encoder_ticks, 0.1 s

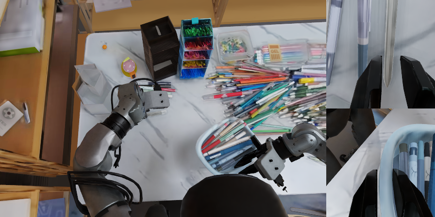R joints -55 -85 69 -8 32 -39 63, 152 -114 111, -33 70 -63, 83 54 17, 13. L joints -81 46 -74 24 -12 43 -66, 331 145 30, 0 -11 -99, -99 -16 2, 18. Camera 104 85 749, 32 0 -95, -2 -100 0
1428,1084,2829,1960,2418,1607,2769,13,1126,2566,1210,2326,1914,2537,1295,18

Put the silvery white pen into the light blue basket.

1428,1084,2829,1960,2418,1607,2769,4,1139,2553,1208,2349,1921,2517,1314,19
